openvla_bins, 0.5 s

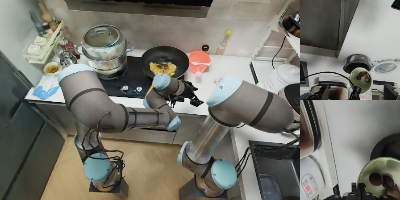R 588 -42 1106, 59 11 80, -80 18 56, 6. L 279 -21 984, 76 21 61, -20 -82 53, 87. Camera 1031, 1 -55 -84

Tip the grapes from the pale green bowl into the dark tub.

119 139 127 157 150 114 0 128 128 128 128 128 128 254
